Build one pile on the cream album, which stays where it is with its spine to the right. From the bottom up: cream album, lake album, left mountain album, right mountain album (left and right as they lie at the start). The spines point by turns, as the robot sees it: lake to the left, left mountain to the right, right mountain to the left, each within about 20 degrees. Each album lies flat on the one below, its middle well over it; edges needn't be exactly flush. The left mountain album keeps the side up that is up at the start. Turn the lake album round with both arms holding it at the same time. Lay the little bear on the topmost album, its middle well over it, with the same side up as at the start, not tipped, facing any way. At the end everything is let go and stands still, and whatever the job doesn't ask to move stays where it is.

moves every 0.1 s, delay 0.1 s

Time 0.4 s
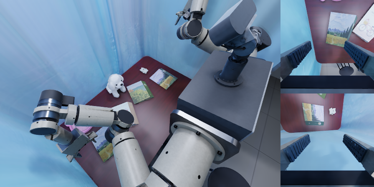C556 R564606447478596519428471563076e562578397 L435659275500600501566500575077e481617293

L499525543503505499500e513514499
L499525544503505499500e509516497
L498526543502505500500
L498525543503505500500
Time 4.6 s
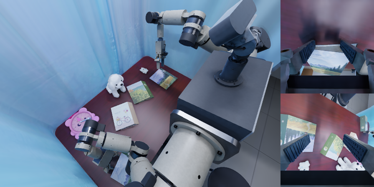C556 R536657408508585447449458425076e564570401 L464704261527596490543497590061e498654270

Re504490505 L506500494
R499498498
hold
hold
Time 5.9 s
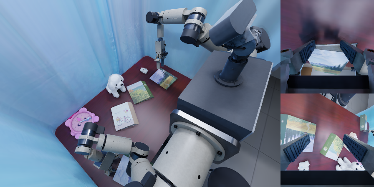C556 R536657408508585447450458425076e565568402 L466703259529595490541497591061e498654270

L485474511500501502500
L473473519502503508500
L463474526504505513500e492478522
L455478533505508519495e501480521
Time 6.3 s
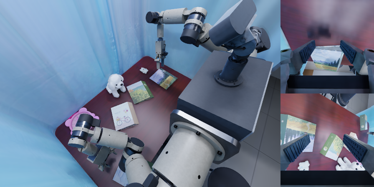C556 R536657408508585447450458425076e565568402 L456692265520598491545499589061e492650274

L449483538506511523495
L446484539506511524493
L447485539506511524495
L447485538505511524494
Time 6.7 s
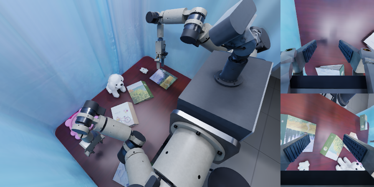C556 R536657408508585447450458425076e565568402 L433684282484599500557509582055e493646279

L447485538504510525500e499515487
L446485538502509526494e496519482
L446485536500509526495
L448485537500509525494
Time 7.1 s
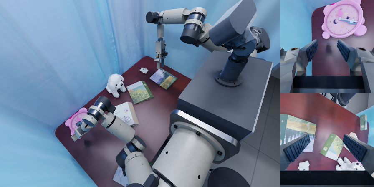C556 R536657408508585447450458425076e565568402 L408677299447584510562530573049e494651275

L448486537500508525500
L452487534500507523495
L459489528499507520500
L473493518499505513500
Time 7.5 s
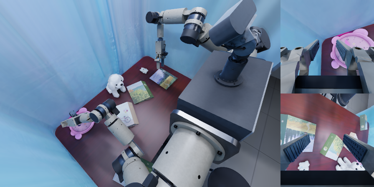C556 R536657408508585447450458425076e565568402 L388671314424562517556550567044e492656269

L486498510500502507500
L493498505500501504500
hold
hold
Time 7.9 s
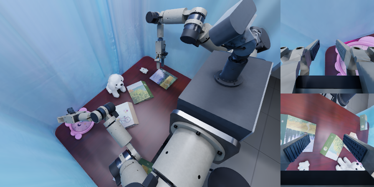C556 R536657408508585447450458425076e565568402 L380669319417551521551558563042e489658266

hold
L500499501e500500500
L499494501501500503500e503501499
L498488501501500507500e507504496
L499483502501501510500e509505494
L502477505501502513500e512507493
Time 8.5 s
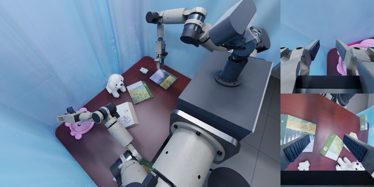C556 R536657408508585447450458425076e565568402 L379665320413544522547561564042e491659264

L506473508501503515500e515508491
L512470513501506516500e518508490
L519467518501508517500e520508488
L528466524501510518500e522508487
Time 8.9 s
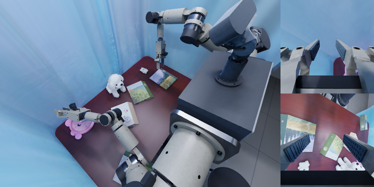C556 R536657408508585447450458425076e565568402 L383651325407521529535570562042e498662260

L538466531500514519500e524508485
L549469537499517518500e525507484
L560475541498519517500e526506484
L570483544497521515500e527504484
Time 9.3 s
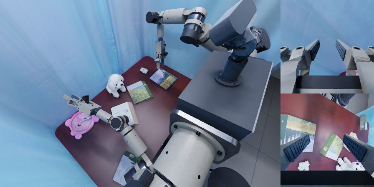C556 R536657408508585447450458425076e565568402 L402636340414494551527579554042e508665254

L580493546495523513500e528503483
L587502545494524511500e527501483
L591513541492525508500e527500484
L593523534490525506500e528497485
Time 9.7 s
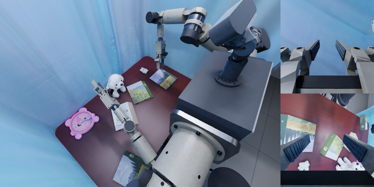C556 R536657408508585447450458425076e565568402 L439634360440485579527589537042e519666246

L596528528489525504500e527496485
L591535520488523502500e524496485
L585539512487521500500e522495486
L581540505486519500500e521494487
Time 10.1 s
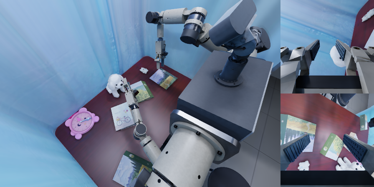C556 R536657408508585447450458425076e565568402 L480647372475499597531595509042e530665240

L571539498487516499500e519494488
L561536494488515498500e516494490
L552532491489512498500e513495492
L540525491492509499500e511496493
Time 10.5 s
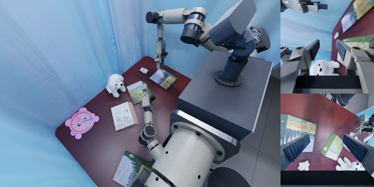C556 R536657408508585447450458425076e565568402 L511664371500519598531593482042e538662236

L528517492494507499500e508497495
L514510495496503499500e504498498
L504503499e501499499
hold
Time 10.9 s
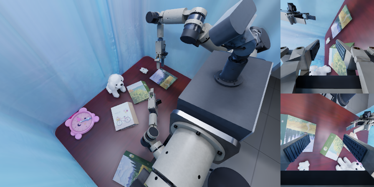C556 R536657408508585447450458425076e565568402 L521671368508526596531591472042e541661233

hold
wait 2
R496504502502504499500 L496502498498501502500
R492507503503507498500 L492505496496502504500
R481514506506515497490 L481510491491505508500
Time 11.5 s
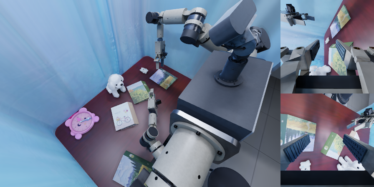C556 R535658408507585448447459426076e565568402 L521671367509528596529591471042e541661234

R471522510509523496490 L472515486486507511500e467513516
R466528511510528496483 L462518483483509514500e450516521
R461531512511531496489 L457523480481512517500
R461532511509532497485 L460520484484510514500
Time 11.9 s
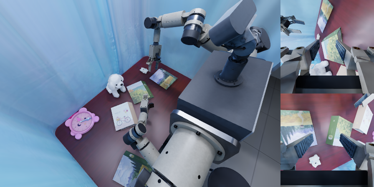C556 R520669414494592462419473448061e564569401 L508681360514553584506584446042e526666242

R461534511508532499490 L468517487487509511500
R465532511508529500487 L478512491491506508500
R469528508506525501492 L486506495495503505500
R480519505503517500493 L494503497498502502500e487501501
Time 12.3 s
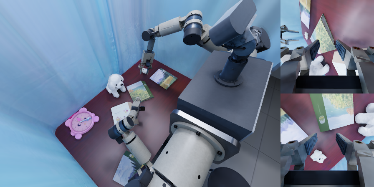C556 R504683420481596481403479489045e563572402 L496687354514569571488572432042e510667250

R490511502502509500500 Le492501499
R495505501501504500500
hold
hold
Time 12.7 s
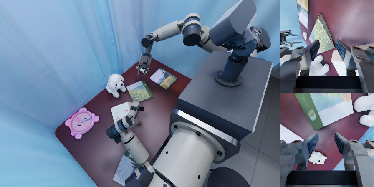C556 R499687420479597486402479500041e562575403 L495688354514570570486572432042e507667250

hold
hold
R499504500500500500491 L501503502500500500491
R499508499500500500491 L501506503500500500491
R499514499500500500475 L502512504500500500475
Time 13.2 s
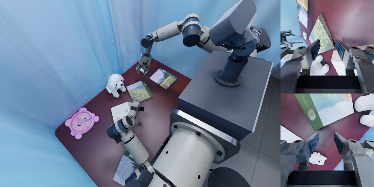C556 R499688420479597486402479500038e562575404 L495688354514570570486572432039e507667250

R499520499500500500480e499512510 L502516506500500500480
R499520499500500500480e500512512 L502517506499500500480
R499518498499500500490 L502516505499500500491
R500517499500500500491 L501515502500501500491
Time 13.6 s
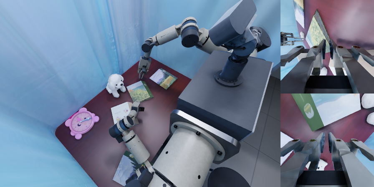C556 R499695420479597486402479500010e561580406 L496694357514570570487571431010e508667249

R500514499 L501513500
R500510499 L500510500
R501508499e502503510 L500508501
R504504496e503496509 L498504505
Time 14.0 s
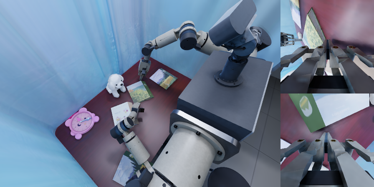C556 R499702420479597486402479500000e561585407 L496700358514570570486571431000e508668247

R506500491499501499500 L496501507
R515499494498504498500 L494499507501500500500
R522500495498506497500 L492499507502500500500
R525500495498507495500 L490500508503500500500
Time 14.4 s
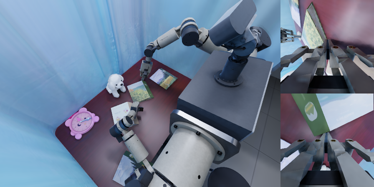C556 R504703417480597485402481505000e562581409 L494701360515569571486572432000e507667249

R526499495497507495500e505484508 L490500509
R526499494497507496500e506484510 L491501510502500499500
R526499491497508496500 L491500511
R526500491497508496500 L493500510502500500500
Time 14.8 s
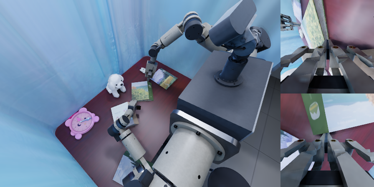C556 R516703415486598483402489517000e563575410 L490701365515566573487575435000e504667251

R525500490498508495500 L496500511503500500500
R524500489498507495500 L497500511503500499500
R523500488497507496500e505490506 L497500512
R517500491498506497500e505493508 L498500509502500500500
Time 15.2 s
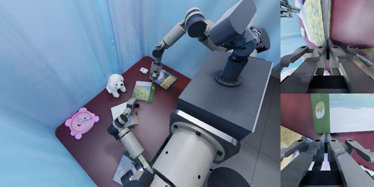C556 R527703410491598481404496529000e564570409 L488701370516564576487577438000e502666253

R510499494499503498500 L498499506
R505499497 L499500502
hold
hold
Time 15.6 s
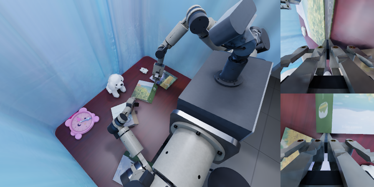C556 R531703408492598480406499533000e565568410 L487701372515562577487578439000e502666254

hold
R500498501500500500514 L500499498
R500496502500500500506 L499498496
R501488504500500500511 L502496493501500499514
R502481505500500500505e509485509 L507493490503499498508
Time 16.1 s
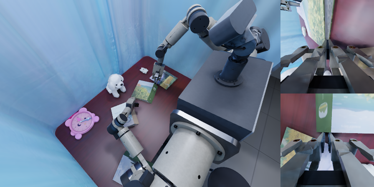C556 R531701409492598480406499533007e566567411 L487700371516562577487579439001e503666252

R496478504501495502519e510483507 L515492489505497498516
R491476502502490503515 L521491489506496497509
R482481501505481505521 L526492491507496495523
R474487499507473508513 L529494492508496495518
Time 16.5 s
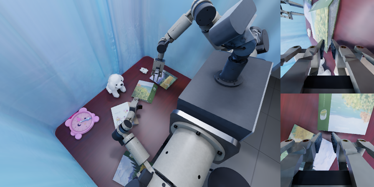C556 R528692410491598482402495521026e569560412 L494696366514554583493584446020e511668245

R470493497508468509518 L530498491508496496525
R466496497509463509511 L529500491508496496516
R466500497509463509517e495512503 L525501493506497496519
R466503497510464508511e494515504 L522501493505498496512
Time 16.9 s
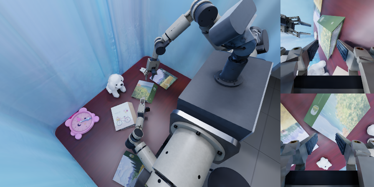C556 R514689410485598489407483468047e567562409 L506694363512542590502590457049e524668234

R466506496511463507517 L514501495504498497511
R465508496512463507511 L508502497502499498505
R470508497511468505515 L504500499
R475508497509472504509
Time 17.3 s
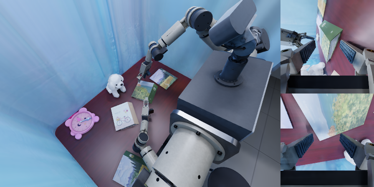C556 R499691409479598496442484420066e564569410 L511694362511537592506592462061e528667229

R483506497506481503508e498516508
R491503498503490502500e500511510
R496501499501496501500
hold
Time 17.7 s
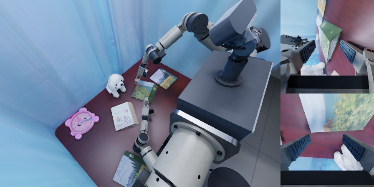C556 R492693408475597499464489407074e563576411 L511694362511537592506592462061e528667229

hold
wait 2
R500507501 L500501501
R499514501
R500519500 L501500502
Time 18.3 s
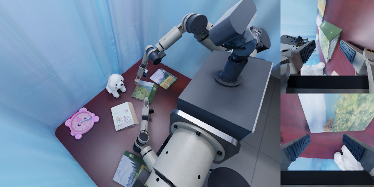C556 R492695408475597499464490407074e563577412 L511694362511537592506592462061e528667229

R501522500e499520508 L501500504
R501515500e501516510 L500501505
R500508499 L500501505
R500504500500500500494 L500501505
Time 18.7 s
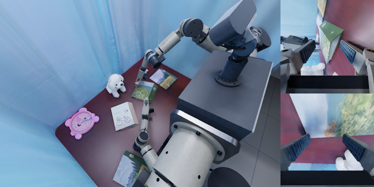C556 R492702408475597499464490407075e562584414 L511694363511537592506592462061e528667231

R500501500500500500494 L500501504
R500500500500500500494e503504510 L500500504
R500500499500500500489e504506512 L501501505
R501501498499500500489 L500501503
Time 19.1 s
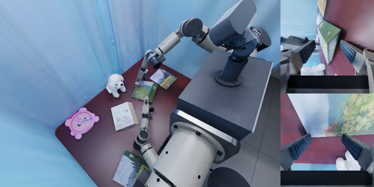C556 R492702408475597499465490407071e562586415 L512694365511537592506592462061e528667232

R501501499499500500489 L500500502
R500500500500500500489
R500500500500500500489
R500498500500500500489
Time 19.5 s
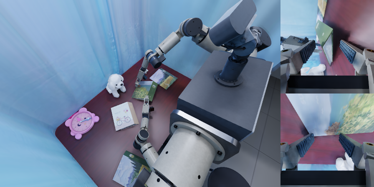C556 R492702408475597498465489407060e563586416 L512694366511537592506592462061e528667233

R500496500501500500489e502507507
R500497500500500500492e502507508
R499499499499501501495e500506502
hold
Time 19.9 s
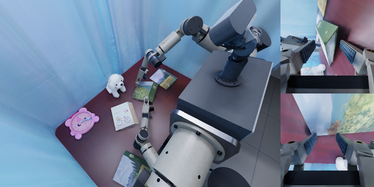C556 R492701408475597498465489407047e563585417 L512694366511537592506592462061e528667233

Re499506500
Re499506500
Re499506499
Re499506498
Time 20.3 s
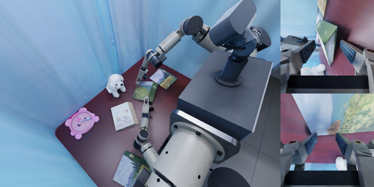C556 R492701408475597499464489407046e564585418 L512694366511537592506592462061e528667233

Re499505498
Re498505498
Re498505498
L502501501500499500500
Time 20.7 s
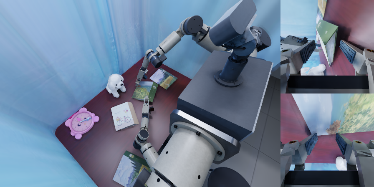C556 R492701408475597499464489407046e564585418 L512694366511537592506592462061e528667233

L504501502500497500500
L506500505
L506500508500499500500
Re503507508 L503500510
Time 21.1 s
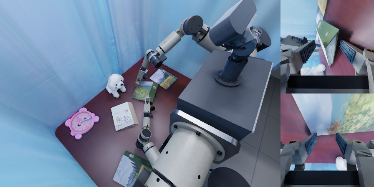C556 R492701408475597499464489407046e564586418 L513695368508537592507592462061e530666234

Re503508509 L502500511
L501499512
L501499512
R500497501 L500499508e491502505
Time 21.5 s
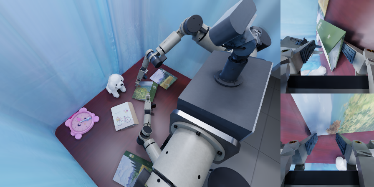C556 R492701408475597498464489407046e564587420 L514695373508537592507592462061e530666238

R500495501 L500498505e491503502
R500487500500500500511 L500497502501500502500
R500480500500500500511e505492508 L501496500502501503500
R502475503500503499510e506487509 L502495498503502505494
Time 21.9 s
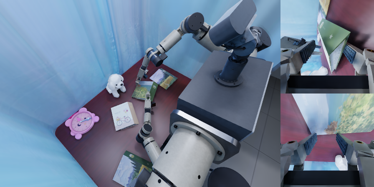C556 R493697408475597499464489407052e565584421 L514694375508536593506593463061e527667239

R504473505500507499500 L501493497505502506494
R513478513500520498500 L501492497505502506491e484508488
R523483520500531497500 L501493497505502507494
R527485523500535496500 L501494499504502506492
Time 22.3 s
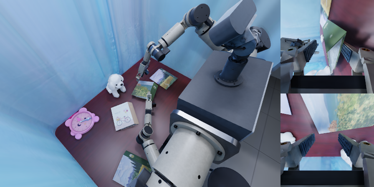C556 R496689411478597502449490415058e567576422 L515691374507531595498595469055e523669235

R528487524499537496500 L502497501502501505494
R526486525500538496500 L502498504500500503492
R523485525501538495500 L503501506498501501494
R519484524501538495500 L502500505499500500494
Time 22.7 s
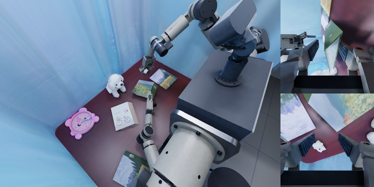C556 R511682423491599512407496465058e570566420 L516689374507529595490595472044e521670234

R516483524501537496500 L501500504
R515484523501536496500 L501502502499500500483
R514484523501536496500 L500502500499500500484
R510490516501525497500 L499500500500500500465
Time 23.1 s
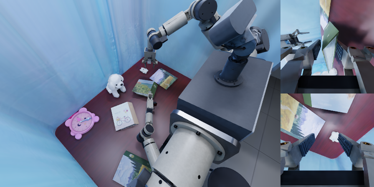C556 R518675433506599514403503523058e570564418 L516690376507530595490595471033e522669236

R507494510501515498500 L500500500500500500470
R504497505501507499500 L500500500500500500470
R501500502 L500500500500500500470
hold
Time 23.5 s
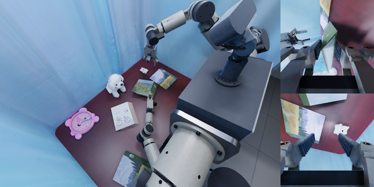C556 R520672436511599513409504542058e569566418 L516690376507530595490595471031e522669236

hold
hold
L500499500
L500498500
L500495500
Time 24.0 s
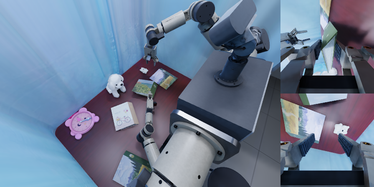C556 R521672437511598514409504542058e569566418 L516689376507530595490595471031e522669237

L500492500
L500490500
L500490500
L500490500
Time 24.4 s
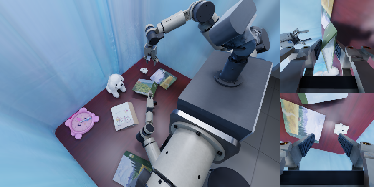C556 R521672437511598514409504542058e569566418 L516686376507530595490595470030e524668237

L500491500
L500494500
L499496500
L499498500e495502500
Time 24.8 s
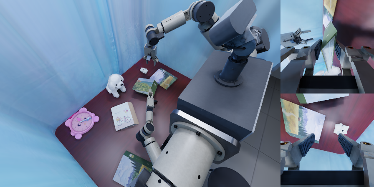C556 R521672437511598514409504542058e569566418 L516683376507530595490595470030e526667238

Le495502499
hold
hold
hold
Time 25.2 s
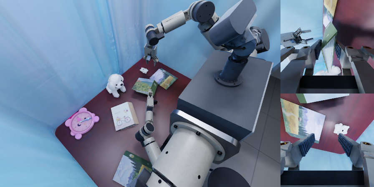C556 R521672437511598514409504542058e569566418 L516683376507530595490595470030e525668237

hold
hold
L502496499501499501490
L503493498502499503490
L506485495505498506490
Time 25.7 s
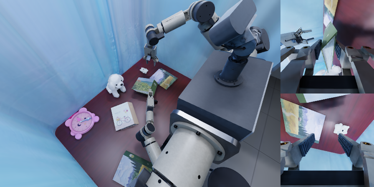C556 R521672437511598514409504542058e569566418 L516682375505529595489595472030e527667236

L509478493507496509490
L512473492509495509490
L511467492512495509490
L510466493513496508490
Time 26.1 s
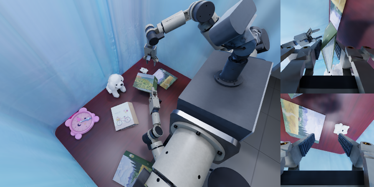C556 R521672437511598514409504542058e569566418 L519672373497519598480596481030e531667231

L509465494514497507490
L508467494516498506490
L507469494517499505490
L505471493517501504490
